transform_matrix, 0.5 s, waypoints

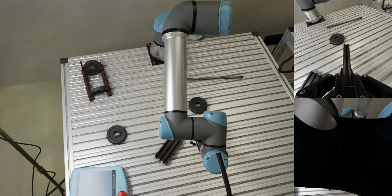R 595 22 73, -56 22 -80, 49 87 -11, 22. Camera 997 -316 1126, -53 12 -84, 22 98 0
matrix: -0.669 0.489 -0.560 0.595 0.452 0.865 0.216 0.022 0.590 -0.109 -0.800 0.073; gripper: 0.022

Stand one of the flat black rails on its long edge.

matrix: -0.616 0.483 -0.622 0.592 0.344 0.876 0.339 0.012 0.708 -0.005 -0.706 0.052; gripper: 0.010
